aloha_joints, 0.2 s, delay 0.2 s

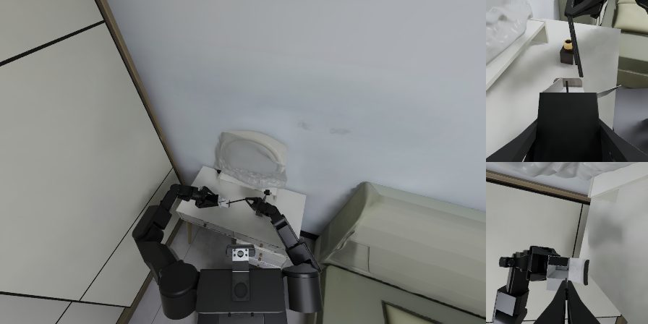R joints -20 19 26 -105 -101 -26 32, 466 -32 191, 55 81 -17, 8 -26 -96, 1. L joints 56 -40 -56 61 42 -76 -6, 478 163 170, -2 -89 -46, -100 3 -2, 50. Camera -78 -11 1206, 63 0 -78, -1 -100 -1
[0.978, -0.691, -0.981, 1.063, 0.736, -1.334, -0.112, 0.50, -0.349, 0.340, 0.455, -1.831, -1.764, -0.456, 0.559, 0.01]

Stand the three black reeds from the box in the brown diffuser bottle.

[0.886, -0.566, -0.801, 0.878, 0.214, -1.398, 0.516, 0.47, -0.481, 0.485, 0.563, -1.903, -1.643, -0.517, 0.675, 0.00]
